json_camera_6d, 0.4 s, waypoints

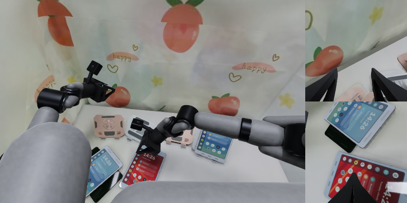R -54 201 600, -68 67 31, 6 -36 93, 0. L -189 -57 651, 52 -15 84, 80 43 -42, 47. Base. Camera 675, 0 -71 -71
{"right": {"position": [-0.054, 0.201, 0.600], "rotation": [-0.732, -0.649, -0.208, 0.059, -0.365, 0.929], "gripper": 0.000}, "left": {"position": [-0.189, -0.057, 0.651], "rotation": [0.296, -0.893, -0.338, 0.800, 0.425, -0.423], "gripper": 0.047}, "base": [0.000, 0.000, 0.000]}

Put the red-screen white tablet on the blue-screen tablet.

{"right": {"position": [-0.044, 0.212, 0.608], "rotation": [-0.836, -0.280, -0.472, -0.243, -0.582, 0.776], "gripper": 0.000}, "left": {"position": [-0.188, -0.057, 0.651], "rotation": [0.296, -0.893, -0.338, 0.800, 0.425, -0.423], "gripper": 0.047}, "base": [0.000, 0.000, 0.000]}
